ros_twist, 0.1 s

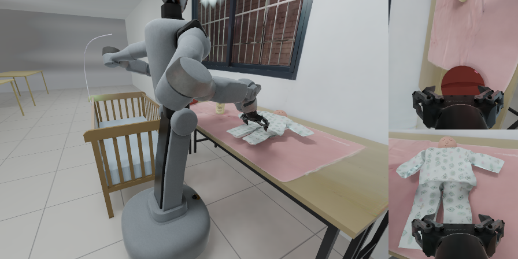R 333 -283 109, 63 24 -74, 30 -95 -6, 102. L 246 646 163, 79 11 -60, -57 -23 -79, 101. Camera -343 -915 451, 41 83 -38, 90 -44 0

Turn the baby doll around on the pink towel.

right_twist: {linear: {x: 0.035, y: 0.010, z: -0.081}, angular: {x: 0.00, y: 0.00, z: 0.00}}
right_gripper: {position: 0.102}
left_twist: {linear: {x: 0.000, y: 0.000, z: 0.000}, angular: {x: 0.00, y: 0.00, z: 0.00}}
left_gripper: {position: 0.102}
